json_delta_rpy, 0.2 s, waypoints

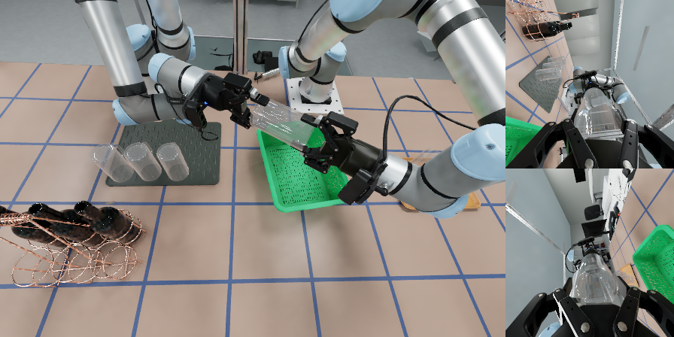R 471 82 350, 52 86 1, -13 9 -99, 88. L 514 147 350, -52 -85 0, -14 8 99, 75. Camera 819 22 710, -50 6 -86, 2 100 6

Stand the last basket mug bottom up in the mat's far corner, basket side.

{"right": {"position": {"x": -0.2, "y": -0.3, "z": -0.8}, "grip": 0.53}, "left": {"position": {"x": -0.1, "y": 0.1, "z": 0.4}, "grip": 0.46}}
